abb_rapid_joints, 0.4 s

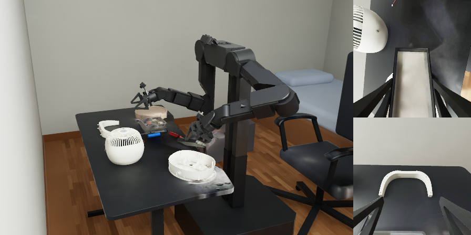R joints 3 6 -3 -114 -4 0 41, 438 -240 141, 94 -3 -34, -2 -100 3, 99. L joints -6 -74 -31 123 8 -18 -23, 289 275 101, 55 -38 -74, -82 -12 -55, 65. Camera 908 1746 802, -32 -88 -34, -94 35 0
T_ROB_R: MoveAbsJ [2.7,5.8,-2.6,-114.0,-4.4,-0.3,41.5], vmax, fine, tool0;
T_ROB_R: g_MoveTo 99.0;
T_ROB_L: MoveAbsJ [-5.7,-74.2,-31.3,122.9,7.5,-17.6,-22.8], vmax, fine, tool0;
T_ROB_L: g_MoveTo 65.4;

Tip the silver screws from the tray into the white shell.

T_ROB_R: MoveAbsJ [3.0,5.6,-2.3,-114.0,-4.1,-0.4,41.3], vmax, fine, tool0;
T_ROB_R: g_MoveTo 98.9;
T_ROB_L: MoveAbsJ [1.4,-60.7,-32.6,119.2,21.5,-19.6,-33.3], vmax, fine, tool0;
T_ROB_L: g_MoveTo 54.1;
